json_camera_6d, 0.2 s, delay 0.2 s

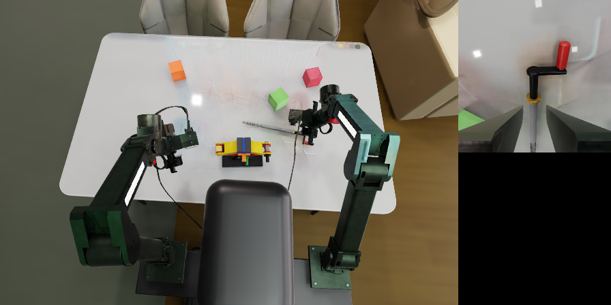R 287 -92 979, -28 22 93, -22 93 -29, 26. L -182 -22 858, 20 -4 98, -25 -97 1, 63. Camera 949, -1 -34 -94
{"right": {"position": [0.287, -0.092, 0.979], "rotation": [0.934, 0.290, 0.209, -0.224, 0.930, -0.291], "gripper": 0.026}, "left": {"position": [-0.182, -0.022, 0.858], "rotation": [-0.947, 0.245, 0.207, -0.248, -0.969, 0.014], "gripper": 0.063}}

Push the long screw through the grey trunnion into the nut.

{"right": {"position": [0.285, -0.090, 0.986], "rotation": [0.931, 0.296, 0.214, -0.229, 0.929, -0.290], "gripper": 0.027}, "left": {"position": [-0.182, -0.022, 0.858], "rotation": [-0.947, 0.246, 0.207, -0.248, -0.969, 0.015], "gripper": 0.064}}
